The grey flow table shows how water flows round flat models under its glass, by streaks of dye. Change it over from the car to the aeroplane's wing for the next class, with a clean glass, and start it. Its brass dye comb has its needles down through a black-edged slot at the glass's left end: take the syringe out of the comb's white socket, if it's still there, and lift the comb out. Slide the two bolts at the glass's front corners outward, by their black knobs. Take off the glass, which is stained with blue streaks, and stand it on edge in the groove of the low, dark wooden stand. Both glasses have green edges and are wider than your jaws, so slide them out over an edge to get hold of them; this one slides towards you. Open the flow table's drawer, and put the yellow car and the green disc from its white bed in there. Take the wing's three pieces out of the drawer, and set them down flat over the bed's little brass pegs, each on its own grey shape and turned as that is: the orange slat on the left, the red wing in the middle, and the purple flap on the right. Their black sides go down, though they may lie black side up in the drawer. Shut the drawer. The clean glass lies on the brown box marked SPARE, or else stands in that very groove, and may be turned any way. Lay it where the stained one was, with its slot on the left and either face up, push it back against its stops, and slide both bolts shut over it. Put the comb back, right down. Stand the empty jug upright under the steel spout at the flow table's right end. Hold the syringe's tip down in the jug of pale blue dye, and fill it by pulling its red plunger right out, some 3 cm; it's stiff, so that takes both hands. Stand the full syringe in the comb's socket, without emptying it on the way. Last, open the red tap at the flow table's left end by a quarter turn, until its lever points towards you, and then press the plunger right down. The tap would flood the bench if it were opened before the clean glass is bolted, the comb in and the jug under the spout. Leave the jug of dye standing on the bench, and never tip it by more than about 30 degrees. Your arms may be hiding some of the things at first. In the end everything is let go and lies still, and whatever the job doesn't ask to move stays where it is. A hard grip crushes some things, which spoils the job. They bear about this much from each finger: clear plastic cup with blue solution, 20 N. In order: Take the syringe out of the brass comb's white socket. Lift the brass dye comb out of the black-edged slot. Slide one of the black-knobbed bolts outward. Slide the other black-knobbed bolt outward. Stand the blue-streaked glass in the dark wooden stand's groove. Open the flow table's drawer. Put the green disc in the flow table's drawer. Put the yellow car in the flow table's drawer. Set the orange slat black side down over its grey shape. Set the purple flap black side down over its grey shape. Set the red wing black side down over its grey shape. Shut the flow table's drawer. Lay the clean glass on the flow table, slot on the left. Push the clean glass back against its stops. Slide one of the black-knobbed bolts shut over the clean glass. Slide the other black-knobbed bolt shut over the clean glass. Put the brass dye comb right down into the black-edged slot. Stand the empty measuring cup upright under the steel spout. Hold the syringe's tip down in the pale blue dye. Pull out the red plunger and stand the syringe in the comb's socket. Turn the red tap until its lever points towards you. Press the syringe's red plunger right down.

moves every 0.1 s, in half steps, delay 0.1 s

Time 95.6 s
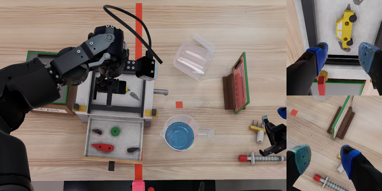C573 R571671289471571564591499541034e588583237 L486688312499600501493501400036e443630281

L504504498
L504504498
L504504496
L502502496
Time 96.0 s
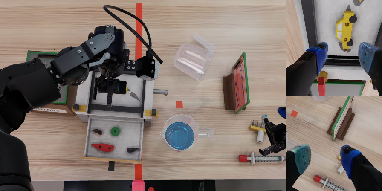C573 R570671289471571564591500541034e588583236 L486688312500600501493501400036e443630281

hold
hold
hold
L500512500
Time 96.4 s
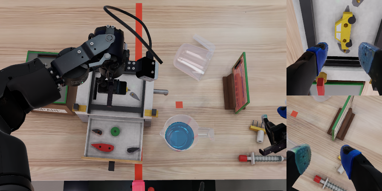C573 R570671289471571564591500541034e588583236 L487689312500600500493500400036e443630281

L500522500
L500526498
L500518498
L500514498
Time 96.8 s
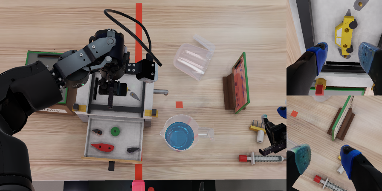C573 R570671289471571564591500541034e588583236 L487692312500600500494500400036e443632280

L500514500
L500516500
L500516500
L500516498e506518492
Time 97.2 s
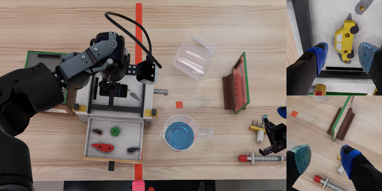C573 R570671289471571564591500541034e588583236 L487694312500600500494500400036e444633280

L500510498e506516494
L502504496
L500500500500502502492
L498500502500502502492
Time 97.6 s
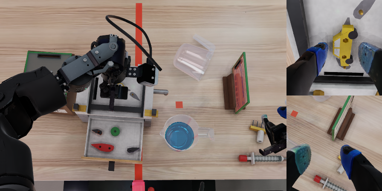C573 R570671289471571564591500541034e588583236 L487696311500600500493500400035e445635279

L498500502500500500484
L498498502500500500484
L498500502500500502485
L500500500500500500487
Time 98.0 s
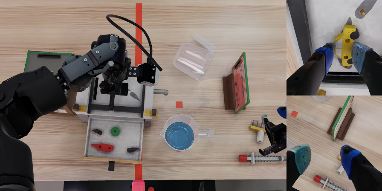C573 R570671289471571564591500541034e588583236 L487696312500600500493500400021e445635279

L498498500500500500492
L500500500500500500492
L500500500500500500492
hold
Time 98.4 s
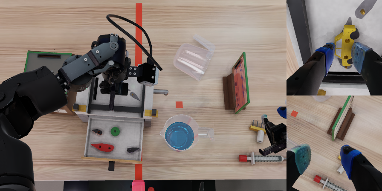C573 R570671289471571564591500541034e588583236 L487696312500600500493500400021e445635279

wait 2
L500480500
L500460500
L498458496500498498490
L496466500504494498490
L492480494502486496490
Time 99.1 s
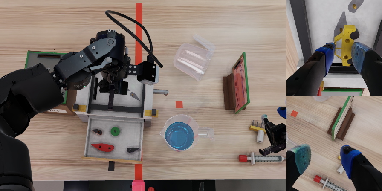C573 R570671289471571564591500541034e588583236 L487691310500600499493499400021e443633279

L491490488502484494490
L493500470500474492490
L494506452500468490490
L499510434498468494490
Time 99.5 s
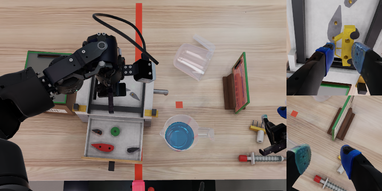C573 R570671289471571564591500541034e588583236 L486689307505600501509500400020e439633277

L502510426498470496490
L507508430496478498490
L511514437496480502490
L516518449498482506490
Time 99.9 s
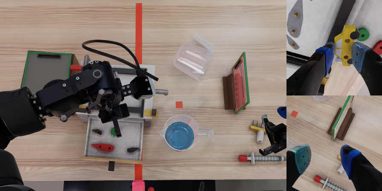C573 R570671289471571564591500541034e588583236 L487690294507600500529498404020e435637272

L518520453498488506490
L518516459498490504490
L517516473500492504490
L515516483500496502490
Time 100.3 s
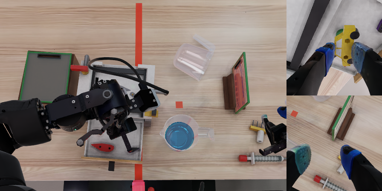C573 R570671289471571564591500541034e588583236 L489693287503600500540499408020e436641270

L515516487500496502490
L512514491
L508514494500498502490
L504516498
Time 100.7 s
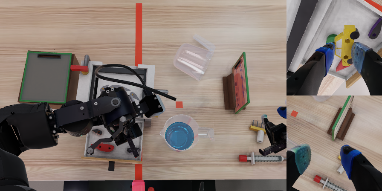C573 R570671289471571564591500541034e588583236 L492696284501600500542500409020e439642270

L504516498
L506514498
L504508498
L502504500
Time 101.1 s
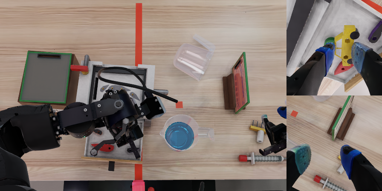C573 R570671289471571564591500541034e588583236 L492698284500600500542500409020e440643270

hold
hold
hold
hold
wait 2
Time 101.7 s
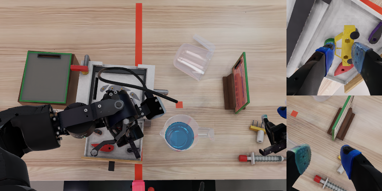C573 R570671289471571564591500541034e588583236 L492698284500600500542500409020e440644270

hold
L506510502
L508518504
L506516500
L504514500
L504514500e509518488
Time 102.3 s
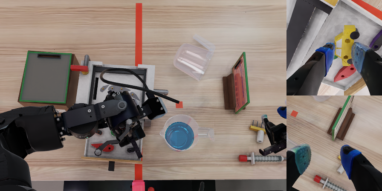C573 R570671289471571564591500541034e588583236 L493701284500600500543500410020e441645269

L502510500e509518486
L504510496
L502512498
L500512500
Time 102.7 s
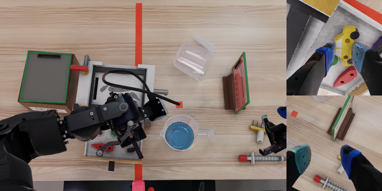C573 R570671289471571564591500541034e588583236 L493704284500600500542500409020e442647267

L500506500
hold
hold
hold
L500500500500498500514
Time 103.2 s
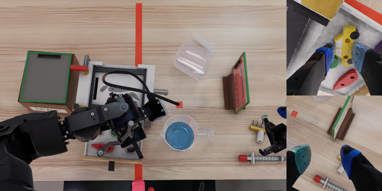C573 R570671289471571564591500541034e588583236 L493705284500600500543500410020e442647267

L500500500498498500512
L500500500498500500509
L498500504
L498500504
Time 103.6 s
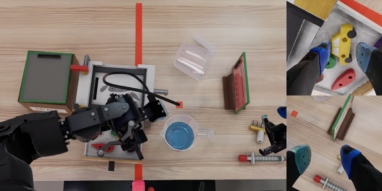C573 R570671289471571564591500541034e588583236 L494705283500600499542499409031e442647267

L498500504
L498488504
L498474504
R474514499496492498500 L500462504
R448528501492484494500 L500458500
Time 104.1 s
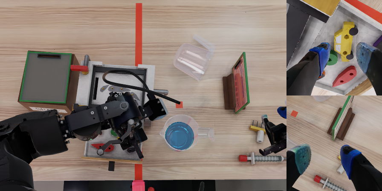C573 R570671289471571564591500541034e588583236 L493704284500600499543499410031e442647267

R426532502490480496495 L492468496498498496500
R422534500490480498495 L488478497
R424534502490480500500 L482484495498498496500
R446522503494488502500 L490488492
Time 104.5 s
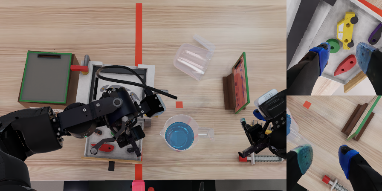C573 R560677288468577555585498552030e590589236 L492698284502600500544499410031e440645268

R444520501494488500500 L482486493498496494500
R438526497492484496500 L473482489496494490500
R420526498494480500500 L461482490496494490500
R442516501496488502500 L471490487496496494500e462476492
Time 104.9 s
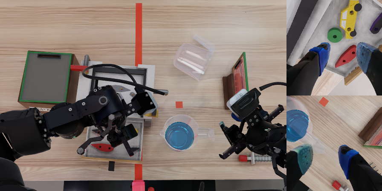C573 R548684287464582544578500563029e593602236 L488694284506600499547496412031e434643266

R438512501498488502495 L461486488498492490500e449468480
R434514499496486498495 L448476493501490486500
R416516498496482500500 L430470495505486486500
R438508503500488502500 L449482490502490490500
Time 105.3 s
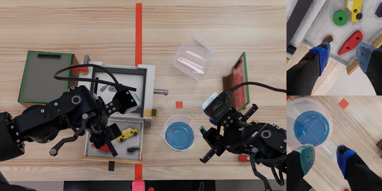C573 R537688286463586536571501570025e592616236 L480691283515599500551493415031e424638261

R436506501498488500500 L450486492504490492500
R432514493496486494500 L450484496507488488500
R412512494496484498500 L434482497507484488500
R434504495498488502500 L452490492504488492500
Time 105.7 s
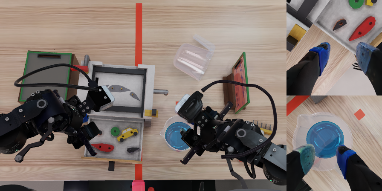C573 R528691285464588531565500576025e588628238 L472687284522597507556493418031e415631252

R436502497498490500500 L452490494506486494500
R436510495498488492500 L452488498508486490500
R414510492496484494500 L436486501510484492500
R434504497498488498500 L452492496506488494500
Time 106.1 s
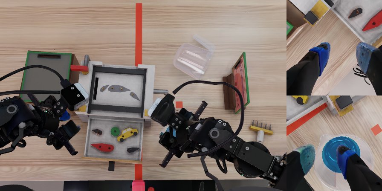C573 R516693283465590525558499581025e581639243 L463685285529595516563494423031e409622243

R434500499498490498500 L452494496504488496500
R434504497496490492500 L450490502508486492500
R414504494496486492500 L434490507512480491500
R434500497498490496500 L452494500506486496500
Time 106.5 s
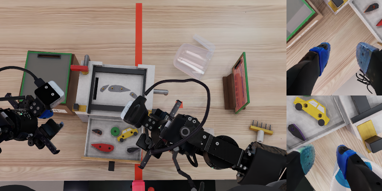C573 R504695282469593520551499586025e571648250 L454682287533591525568496427031e407612236

R434496499496492496500 L452498496504486498500
R432500501496492490500 L454492502508486492500
R414498502496490490500 L438494505510480492500
R436494501496492496500e438500539 L456496500506486496500
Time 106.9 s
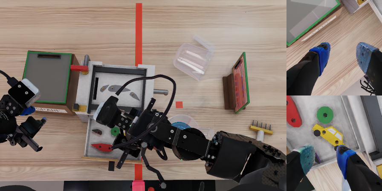C573 R491696281475596514545499589025e556652258 L443680290534586538576498435031e407604231

R446492507496494496500e446492537 L456496500506486496500
R456494510496496492500 L456490504512484491500
R452492510498498494500 L448492505510480494500
R466492504 L468498498504488496500
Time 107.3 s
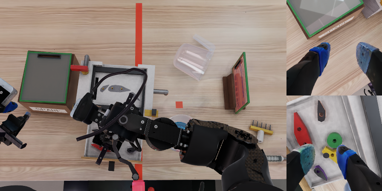C573 R481695283479597511542499591025e545652264 L434678292534581548582500443031e407599229

R478498501498500498500 L478496499506488494500
R486502501e485488517 L480492499510488494500
R486502501498500498500e489488519 L478492497508488494500
R490500504 L480494497506488496500
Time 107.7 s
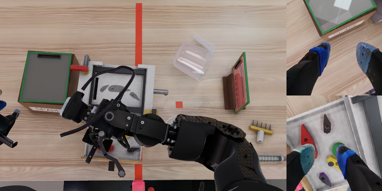C573 R477695283481598509541500591025e540651267 L430676293533576556586501449031e408597228

R492500502 L486496497504490496500
R492506500 L492498494504492496500e502484508
R494512500498500500500 L494496494504492496500e502484510
R494516498 L496500490502492496500
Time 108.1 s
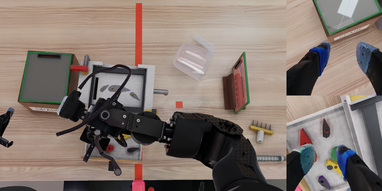C573 R476696284481598510541499591025e539650268 L427674294531572562589501454031e408595228

R494514496 L498500490500494496500
R496508496 L500500494
R498504496 L502500496
R498502496 L504502496
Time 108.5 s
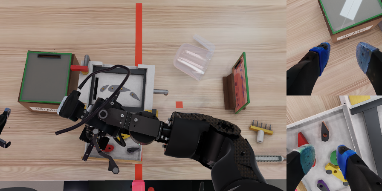C573 R476697285482598509541499591025e538650268 L426674293530571564590502456031e408593229

R498502496 L504502496
R498502496 L504502496
L504502496
L504502496
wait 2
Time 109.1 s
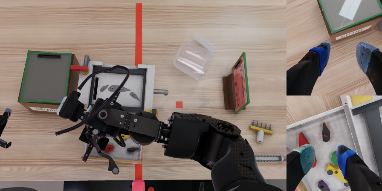C573 R475698284482598509541499591025e538650268 L426674293530571564590501457031e408593229

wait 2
R496512500
R494520500
R496524500
R498514500
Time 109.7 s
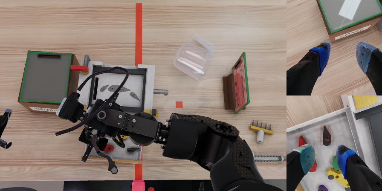C573 R474700284481598509541500591025e537651267 L426674293530571563590500457031e408593229

R498512502
R496512502
R498516502
R498516502
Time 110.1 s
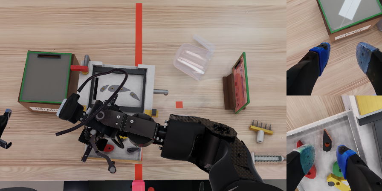C573 R474703284481598508541500591025e536651267 L426674293530571563590500457031e408593229

R498514502
R498508502e493508488
Re495508488
R500500500498502500492
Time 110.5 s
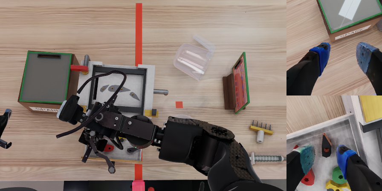C573 R473705284481598509540500592025e536652265 L426674293530571563590500457031e408593229

R502498500500502500492
R502498502500502500486
R502498502500502500488
R502500504500502500491
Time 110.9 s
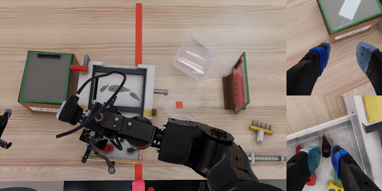C573 R473705284481598508540500591012e535652265 L426674293530571563590500457031e408593229

R502500502500500500492
R500500502500500500495
R500500500500500500495
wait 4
R500480502
R500462500
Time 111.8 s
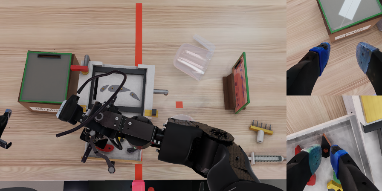C573 R473705284481598508541500591011e535652265 L426674293530571563590500457031e408593229

R498456504502498500490
R500464504502494500490
R502476504502490502490
R502486504500486502490
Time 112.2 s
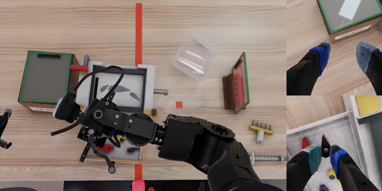C573 R473698284481598508538500593011e536651267 L426674293530571563590500457031e408593229

R508488506500478500490
R508486508502470500490
R510486508502470500490
R510486506502472500490e515478525
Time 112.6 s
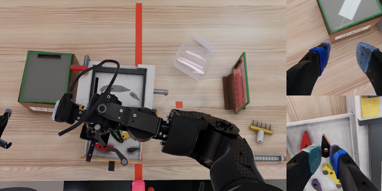C573 R474695284479598504522500598011e537649269 L426674293530571563590500457031e408593229

R508490506502480500490e511480521
R506496508504484500490
R504506504502490500490
R504514500
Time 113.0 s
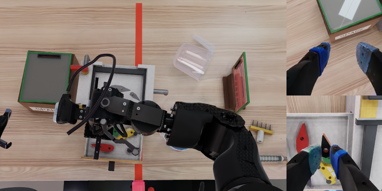C573 R475694285478598502509499600011e539647272 L426674293530571563590500457031e408593229

R504512500
R504514500
R502516498
R502520498
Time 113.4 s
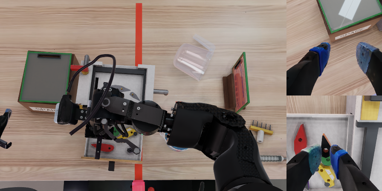C573 R475695285478598502508499600011e539647272 L426674293530571563590500457031e408593229

R502520496
R502516496
R502510496
R500504498e496508492
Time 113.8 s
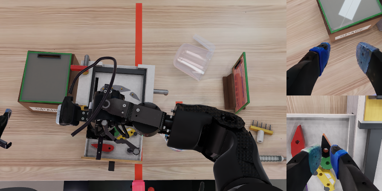C573 R475698285478598502508499600011e539647271 L426674293530571563590500457031e408593229

Re496506492
hold
hold
hold
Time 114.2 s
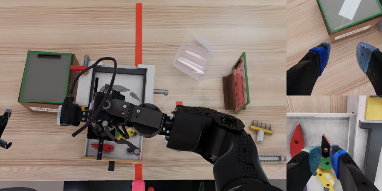C573 R475699285479598502508499600011e539648270 L426674293530571563590500457031e408593229

R498510498
R498520496
R500524496
R500518496
R500516496
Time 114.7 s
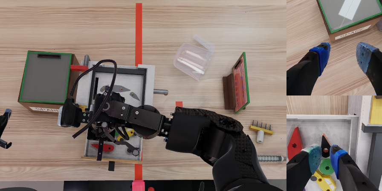C573 R475702285479598502508499600011e539649269 L426674293530571563590500457031e408593229

R498516496e493514482
R500516496e491516480
R498516494
R500510498
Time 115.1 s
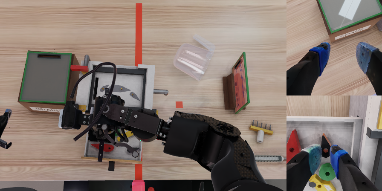C573 R475705285479598502507499600011e538651267 L426674293530571563590500457031e408593229

hold
hold
hold
R500502500500500500514
R502502500500500498512
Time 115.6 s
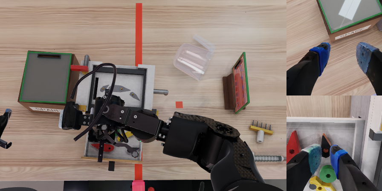C573 R475705285479598502507499600011e538651267 L426674293530571563590500457031e408593229

R502502498500500498510
hold
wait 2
R502486500 L510504498498508504500
R506474500 L520506495494516510500
